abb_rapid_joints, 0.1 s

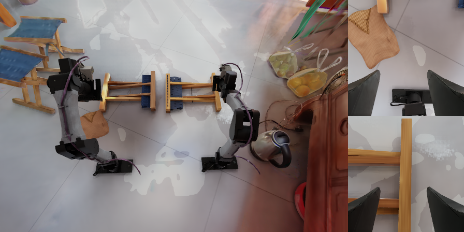R joints -6 96 63 2 -4 -6, 477 -350 149, 86 -2 -50, 1 -100 6, 68. L joints 11 86 110 -86 4 9, 280 357 305, 47 1 -88, 2 -100 0, 67. Camera -182 -21 990, 46 -3 -89, -3 -100 1
T_ROB_R: MoveAbsJ [-5.8,95.9,63.4,2.1,-3.7,-6.2], vmax, fine, tool0;
T_ROB_R: g_MoveTo 67.9;
T_ROB_L: MoveAbsJ [11.2,86.2,110.0,-86.1,4.5,9.0], vmax, fine, tool0;
T_ROB_L: g_MoveTo 67.2;

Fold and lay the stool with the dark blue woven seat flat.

T_ROB_R: MoveAbsJ [-7.5,86.8,69.7,-9.6,-4.3,-7.9], vmax, fine, tool0;
T_ROB_R: g_MoveTo 68.5;
T_ROB_L: g_MoveTo 68.1;
